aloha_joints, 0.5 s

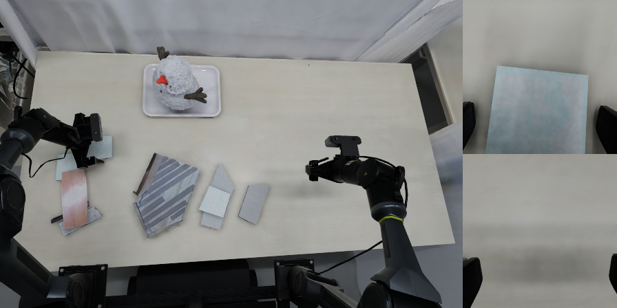R joints -16 86 -54 8 48 -23, 307 -370 155, 26 1 -97, 3 -100 0, 98. L joints 10 126 -77 -25 50 108, 397 306 19, 5 -31 -95, -99 -16 1, 97. Camera 154 -1 871, 25 -13 -96, -1 -99 13
[0.168, 2.203, -1.343, -0.433, 0.875, 1.891, 0.97, -0.285, 1.508, -0.945, 0.136, 0.833, -0.398, 0.99]

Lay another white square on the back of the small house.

[0.157, 2.202, -1.328, -0.427, 0.851, 1.884, 0.86, -0.285, 1.508, -0.945, 0.136, 0.833, -0.398, 0.99]
